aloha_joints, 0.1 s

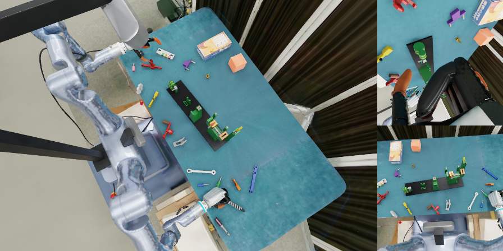R joints -7 -90 16 -74 79 -64 -261, 287 -450 22, 25 -41 -88, 86 52 0, 33, tips -38 92 116, -59 120 140, -43 77 79, -57 76 66, -73 78 56. L joints -5 -63 -4 -100 85 86 1, 331 386 200, 46 -63 -63, 87 16 47, 101, tips 20 67 139, 30 160 140, 30 83 80, 44 81 69, 59 84 56. Camera 197 -224 1051, 12 20 -97, 87 -50 0
[-0.087, -1.092, -0.068, -1.753, 1.484, 1.496, 0.022, 1.00, 0.020, 0.067, 0.139, 0.030, 0.160, 0.140, 0.030, 0.083, 0.080, 0.044, 0.081, 0.069, 0.059, 0.084, 0.056, -0.131, -1.573, 0.281, -1.292, 1.387, -1.121, -4.559, 0.33, -0.038, 0.092, 0.116, -0.059, 0.120, 0.140, -0.043, 0.077, 0.079, -0.057, 0.076, 0.066, -0.073, 0.078, 0.056]

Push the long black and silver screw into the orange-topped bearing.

[-0.087, -1.092, -0.068, -1.753, 1.484, 1.496, 0.022, 1.00, 0.020, 0.067, 0.139, 0.030, 0.160, 0.140, 0.030, 0.083, 0.080, 0.044, 0.081, 0.069, 0.059, 0.084, 0.056, -0.124, -1.574, 0.286, -1.291, 1.395, -1.105, -4.561, 0.31, -0.037, 0.092, 0.116, -0.059, 0.120, 0.140, -0.043, 0.077, 0.079, -0.057, 0.076, 0.066, -0.073, 0.078, 0.056]
